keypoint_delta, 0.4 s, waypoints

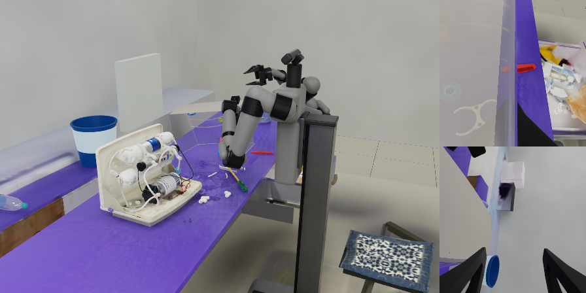R 139 405 2126, -92 18 -35, -20 -98 1, 56. L 105 601 2001, 40 50 77, 92 -15 -37, 4. Camera 833, 0 34 94, 100 0 0

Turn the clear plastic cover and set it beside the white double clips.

R496547563493401461518450499 L449500449544505457558503464
